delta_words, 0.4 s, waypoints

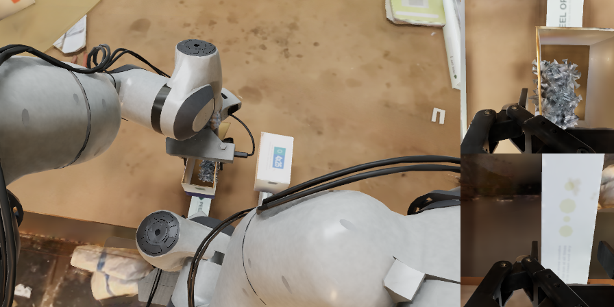R -106 832 105, 1 100 1, -99 1 15, 65. L -67 753 328, -3 97 -23, -99 0 13, 87. Camera 851, 0 90 43, 100 0 0

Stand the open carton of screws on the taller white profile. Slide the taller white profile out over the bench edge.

R right 17 up 49 near 9 tipaway 0 open 14 L left 20 up 82 away 15 tipnear 1 open 1
